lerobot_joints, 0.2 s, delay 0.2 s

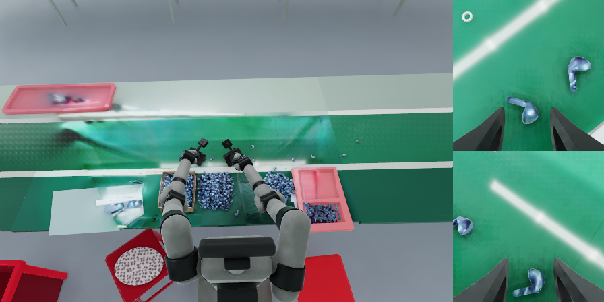R joints -25 -9 -19 -48 -5 24 -18, 627 16 24, 58 43 -69, 60 -80 0, 38. L joints -33 10 -20 -50 -4 36 -36, 616 162 24, 39 -31 -87, -63 -78 -1, 37. Camera -118 13 1260, 53 0 -85, -3 -100 -2
{"right_j1.pos": -25.3, "right_j2.pos": -8.8, "right_j3.pos": -18.7, "right_j4.pos": -47.8, "right_j5.pos": -4.8, "right_j6.pos": 24.3, "right_j7.pos": -18.4, "right_grip.pos": 42, "left_j1.pos": -33.3, "left_j2.pos": 9.7, "left_j3.pos": -20.0, "left_j4.pos": -50.4, "left_j5.pos": -4.3, "left_j6.pos": 35.9, "left_j7.pos": -36.5, "left_grip.pos": 41}

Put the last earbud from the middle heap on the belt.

{"right_j1.pos": -24.7, "right_j2.pos": -3.7, "right_j3.pos": -23.8, "right_j4.pos": -58.7, "right_j5.pos": 1.8, "right_j6.pos": 31.9, "right_j7.pos": -16.1, "right_grip.pos": 43, "left_j1.pos": -33.4, "left_j2.pos": 15.8, "left_j3.pos": -24.7, "left_j4.pos": -61.2, "left_j5.pos": 2.7, "left_j6.pos": 43.4, "left_j7.pos": -35.5, "left_grip.pos": 42}
